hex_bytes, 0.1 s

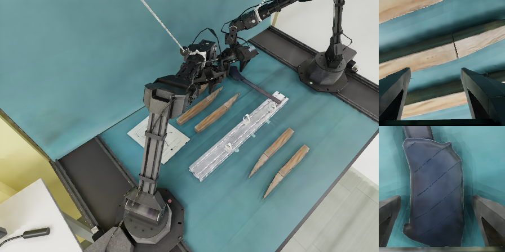R 201 777 820, 12 97 -20, -90 3 -43, 65. L 55 719 645, -1 100 -4, 91 3 40, 46. Camera 792, 0 83 56, 100 0 0

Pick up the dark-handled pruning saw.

80080080080080080000B81B7E87F88058008E049A
